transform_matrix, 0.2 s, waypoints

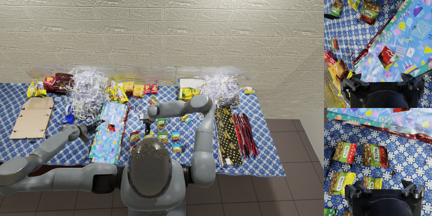R 407 85 83, -4 31 -95, 99 14 1, 94. L 420 402 161, 49 -33 -81, -50 65 -57, 101. Camera -90 -27 1339, 48 -3 -88, -4 -100 1
right matrix: -0.138 0.990 -0.037 0.407 0.939 0.143 0.311 0.085 0.314 0.008 -0.950 0.083; gripper: 0.094
left matrix: -0.715 -0.502 0.488 0.420 -0.683 0.651 -0.331 0.402 -0.152 -0.569 -0.808 0.161; gripper: 0.101

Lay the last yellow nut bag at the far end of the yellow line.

right matrix: -0.139 0.990 -0.039 0.421 0.947 0.144 0.287 0.049 0.289 0.003 -0.957 0.083; gripper: 0.089
left matrix: -0.714 -0.502 0.488 0.420 -0.684 0.651 -0.331 0.402 -0.152 -0.570 -0.808 0.161; gripper: 0.102
